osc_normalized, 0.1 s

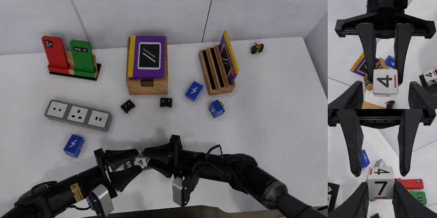R 225 -8 175, 27 93 -24, 58 4 82, 25. L 215 27 179, 39 -90 -20, -56 -6 -82, 47. Camera 100 -34 799, 37 -3 -93, -7 -100 0

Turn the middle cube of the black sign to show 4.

[0.000, 0.000, 0.000, 0.000, 0.000, 0.000, 0.71, 0.002, 0.000, 0.000, 0.000, 0.000, 0.000, 0.04]
